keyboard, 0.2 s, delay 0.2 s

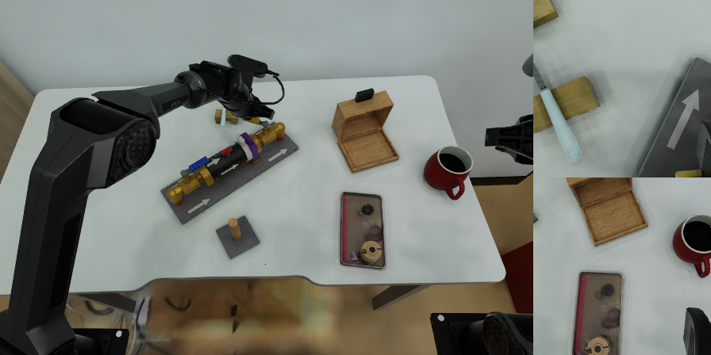R 305 362 248, -1 83 55, 100 4 -5, 12. L -55 615 522, 22 87 43, 90 -1 -45, 0. Camera 728, -3 87 48, 100 3 0

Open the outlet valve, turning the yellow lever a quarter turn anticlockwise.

R> x1 L> d2 r1 s15
